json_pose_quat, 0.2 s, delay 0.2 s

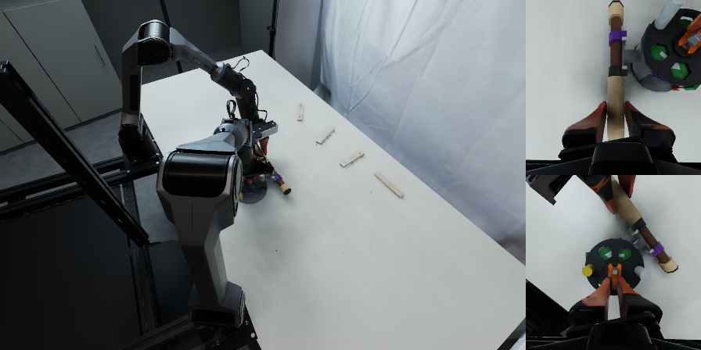R 222 -16 80, 13 11 -99, 70 -72 1, 7. L 326 80 35, 0 -41 -91, -100 4 -2, 26. Camera 14 -423 688, 33 51 -79, 84 -54 1
{"right": {"position": [0.222, -0.016, 0.080], "rotation": [0.029, -0.923, -0.376, -0.080], "gripper": 0.007}, "left": {"position": [0.326, 0.080, 0.035], "rotation": [0.146, 0.676, -0.706, 0.152], "gripper": 0.026}}

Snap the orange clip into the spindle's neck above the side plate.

{"right": {"position": [0.221, -0.018, 0.081], "rotation": [0.040, -0.922, -0.372, -0.096], "gripper": 0.022}, "left": {"rotation": [0.145, 0.676, -0.706, 0.152], "gripper": 0.000}}
